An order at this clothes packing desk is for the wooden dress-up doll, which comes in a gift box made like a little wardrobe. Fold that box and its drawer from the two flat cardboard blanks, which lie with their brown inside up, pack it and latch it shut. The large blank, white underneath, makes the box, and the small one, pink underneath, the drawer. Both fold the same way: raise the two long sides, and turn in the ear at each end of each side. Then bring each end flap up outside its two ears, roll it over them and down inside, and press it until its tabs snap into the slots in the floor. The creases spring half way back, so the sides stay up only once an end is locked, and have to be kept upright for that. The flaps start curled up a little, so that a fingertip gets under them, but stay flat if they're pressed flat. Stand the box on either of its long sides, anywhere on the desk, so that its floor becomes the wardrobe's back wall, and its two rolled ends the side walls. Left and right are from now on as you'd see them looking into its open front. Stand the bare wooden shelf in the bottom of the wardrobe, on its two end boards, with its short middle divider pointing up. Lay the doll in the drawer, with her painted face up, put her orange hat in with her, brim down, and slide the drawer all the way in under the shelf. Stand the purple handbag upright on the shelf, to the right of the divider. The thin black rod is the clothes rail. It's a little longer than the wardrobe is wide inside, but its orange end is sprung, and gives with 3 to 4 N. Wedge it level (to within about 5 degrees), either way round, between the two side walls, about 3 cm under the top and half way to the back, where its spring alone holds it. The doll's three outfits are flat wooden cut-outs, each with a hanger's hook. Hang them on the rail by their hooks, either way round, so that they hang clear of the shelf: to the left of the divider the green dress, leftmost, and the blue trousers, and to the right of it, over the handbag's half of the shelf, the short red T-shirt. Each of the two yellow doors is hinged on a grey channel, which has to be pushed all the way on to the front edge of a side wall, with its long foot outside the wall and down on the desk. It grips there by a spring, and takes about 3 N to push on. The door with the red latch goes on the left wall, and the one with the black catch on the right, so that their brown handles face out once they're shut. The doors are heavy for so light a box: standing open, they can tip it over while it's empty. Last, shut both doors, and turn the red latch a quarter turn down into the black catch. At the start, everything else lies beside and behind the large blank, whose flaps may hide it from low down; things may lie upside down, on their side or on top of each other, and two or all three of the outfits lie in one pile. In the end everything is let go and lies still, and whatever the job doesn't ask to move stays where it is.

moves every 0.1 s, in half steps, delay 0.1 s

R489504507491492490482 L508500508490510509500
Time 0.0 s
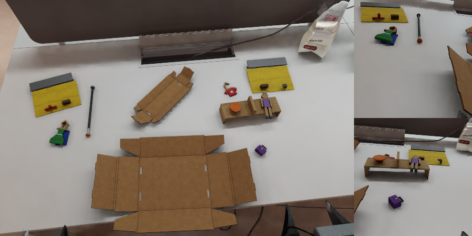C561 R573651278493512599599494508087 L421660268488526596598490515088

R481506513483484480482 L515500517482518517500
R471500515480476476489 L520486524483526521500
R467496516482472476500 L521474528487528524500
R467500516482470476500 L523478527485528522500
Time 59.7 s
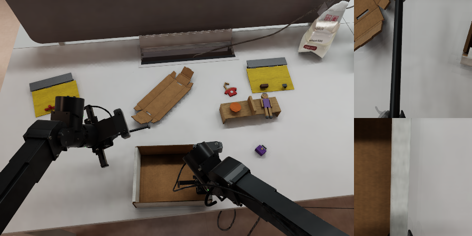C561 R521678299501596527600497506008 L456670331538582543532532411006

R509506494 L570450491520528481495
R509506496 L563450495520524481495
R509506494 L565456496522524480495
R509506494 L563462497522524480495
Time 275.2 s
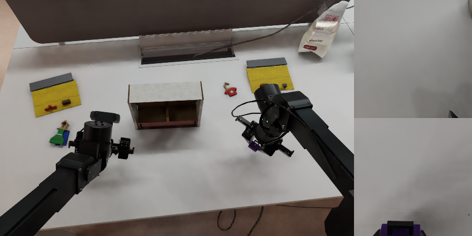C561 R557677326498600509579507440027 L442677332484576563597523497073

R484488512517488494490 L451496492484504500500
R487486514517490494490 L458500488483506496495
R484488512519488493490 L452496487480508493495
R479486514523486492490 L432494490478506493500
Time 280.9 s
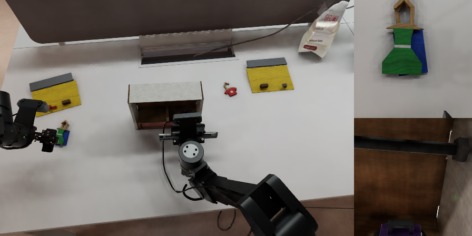C561 R506671350496511599600499504027 L400672327501595532599503487067

R499512511
R500512508
R500512508
R498512509
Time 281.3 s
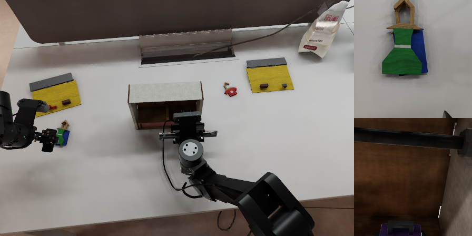C561 R505672352496512599600499504027 L400672327501595532599503487067

R498512509
R499506504
hold
hold
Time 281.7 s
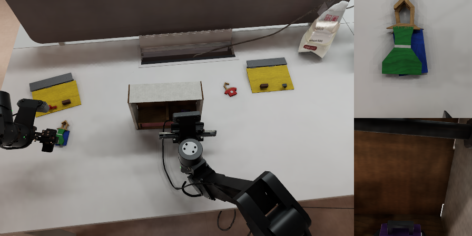C561 R505674353496512599600499505027 L400672327501595532599503487067

hold
R500502502500498500514
R500502502500498500509
R500500500500498500506
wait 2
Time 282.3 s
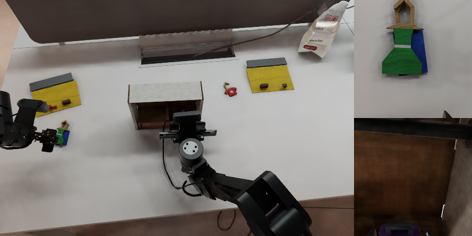C561 R505674353495512599600499506036 L400672327501595532599503487067

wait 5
R501498481 L501522506498502500493
R503496462 L503546514498504499493
R502488448 L502554516498504499493
R502484448 L503544514
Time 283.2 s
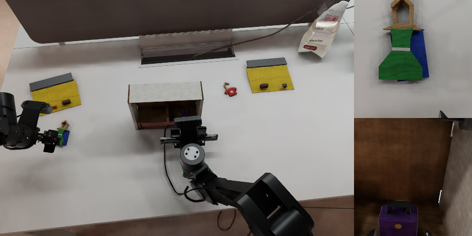C561 R506675348494513599600497507035 L401677328502595530599503486060

R504484458 L503530512
R503486472 L502522510500502500500
R503490487 L502522510
R501492496 L502520508
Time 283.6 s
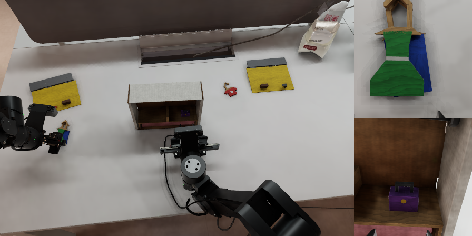C561 R506674341493513599600497507035 L401683330502596530599502485058

R502494500 L502516510
R502494500 L502510508
R502494500 L501512506
R502494500 L501512506
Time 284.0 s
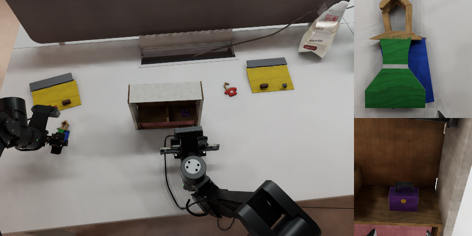C561 R506674341494512599600498507035 L401686331503595530599502485058

R500494500 L501516506
R500496500 L501516506
L501512504
L500508502
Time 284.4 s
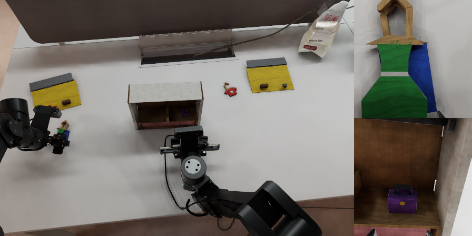C561 R506673341494512599600498506035 L401688332503595530599502484058

hold
hold
hold
L502502500500500500460
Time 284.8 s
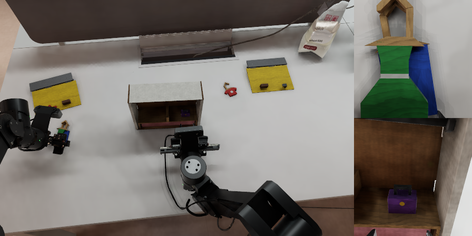C561 R506673341494512599600498506035 L401689332503595530599502484058

L502502500500500500460
L496502499500500502460
L496502499500500502460
L498502499500500500460
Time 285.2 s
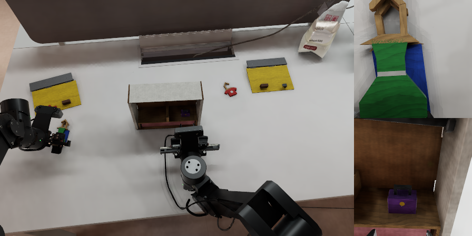C561 R506673341494512599600498506035 L402688332503595530599502484043

L498502500500500500460
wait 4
R500470465501494512500 L500478500
R500440432504488524500 L500454498
R494418417508482533500 L501438498
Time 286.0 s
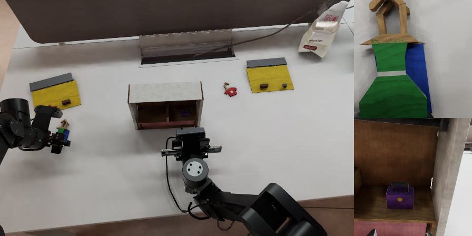C561 R507670337493512599600500507035 L402687332503595530599502484043

R494416417509480535500 L503428497
R497430429505482530500 L523442486509504496490
R495440437502484526500 L544460477518506491490
R496450443502484524500 L556472478523510486490
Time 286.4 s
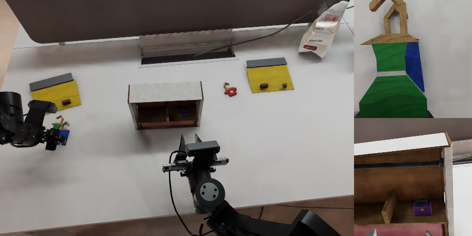C561 R507655322481505598597519518035 L403679330503595531599502484043

R496452443501484522495 L563470488527512485490
R496452443501484522500 L562466491529510485490
R494450444501484522500 L560466491529510485490
R496472466501490514500 L568466491531512484490
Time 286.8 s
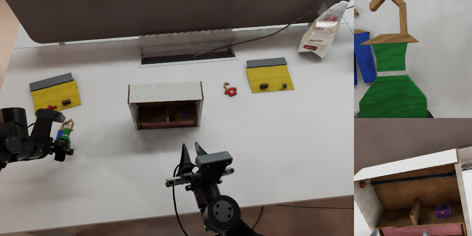C561 R507644311472500596591532527031 L414677325513589543597497477043

R495494487500496506500 L576464489534516481490
R498506499 L559468498527514485490
R498506500 L558466500527514483490
R498506500 L566466494529516483490
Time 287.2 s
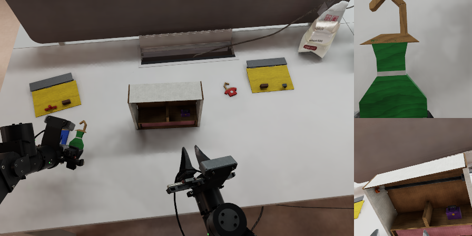C561 R507641308469498595588536529031 L425674323524580555595493469043

R498506500 L559468496523514484490
R498506500 L562464499525516484490
R498506500 L569464495528518481490
R498504500 L557468496523516484490
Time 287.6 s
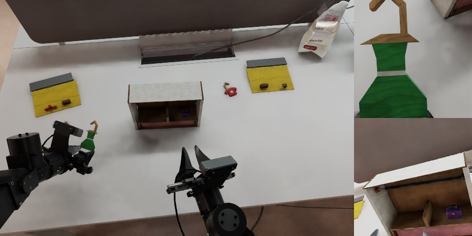C561 R507641308469498595588536529031 L434672321533571562592490462043

L562466499523518484490
L569464497526520481490
L559468498521518485490
L560464500523520484490
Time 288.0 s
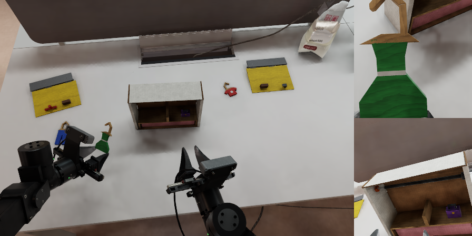C561 R506642308469498595588536529031 L447669320547558566586487450043

L570464499524522482490
L557470496519518485490
L559470498519520485490
L570470499522524482490
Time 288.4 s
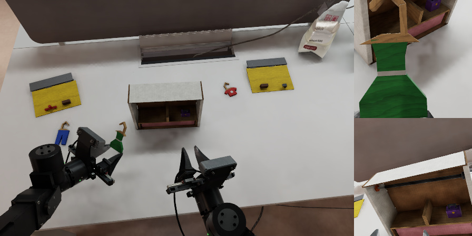C561 R506642308469498595588536529031 L458665319558546567579487440043

L557474498517522485490
L559472498519524485490
L568470500521526485490
L556472501517520487490
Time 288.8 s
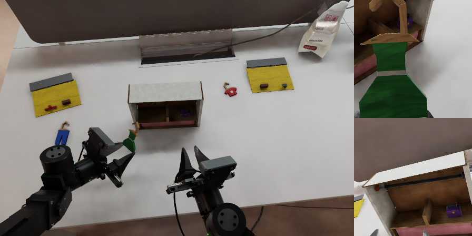C561 R506642308469498595588536529031 L469663319570535563570487430043

L560468502519522487490
L569466503523526484490
L556472501517522487490
L554470501516524488490
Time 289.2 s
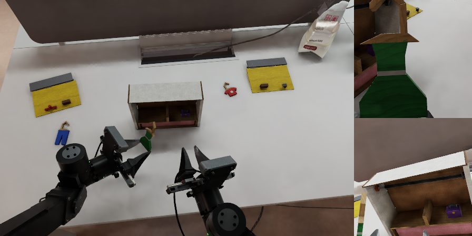C561 R506642308469498595588536529031 L480660320579523556559490420043

L555470507518524489490
L557474504516524490490
L537478499511516493490
L527478501509512494490
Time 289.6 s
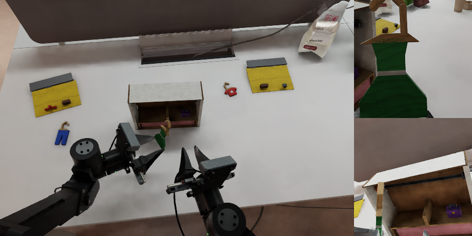C561 R506642308469498595588536529031 L489658321586515548550494413043

L528480503509512494490
L531482501509514494490
L527482500509514494490
L523482501509512496490
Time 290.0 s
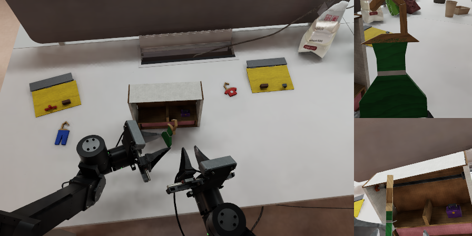C561 R506642308469498595588536529031 L494656322589511544544496411043

L520484499507510496490
L520484499507510496490
L520484499507510496490
L518484498505508497490
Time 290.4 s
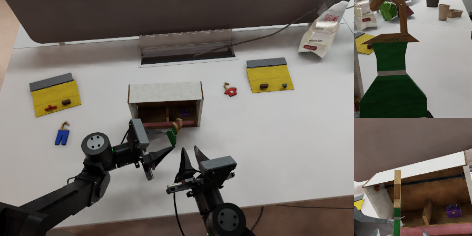C561 R506642308469498595588536529031 L497655323592508540540498408043

L512486497503506497490
L505486497503504497490
L503488497
L503488497
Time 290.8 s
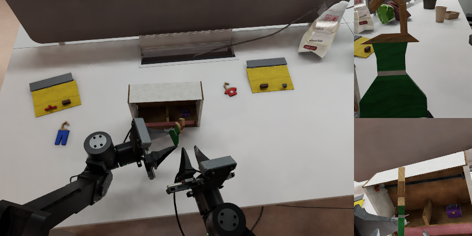C561 R506642308469498595588536529031 L499655323592506538538499408043

L503490497
L503492497
L502494500
L502494500
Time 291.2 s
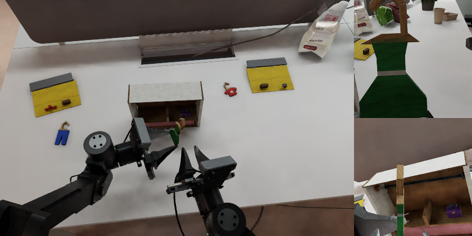C561 R506642308469498595588536529031 L499654322593506537537499407043

hold
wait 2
R491500521501498498492
R482500537503498497492
R482502537
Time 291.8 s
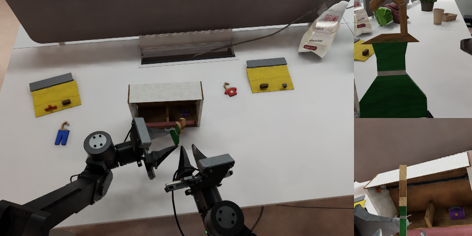C561 R505641310468498595588536530026 L499654322593505537537499407043

R487502532
R488498526
R493500522
R496502517
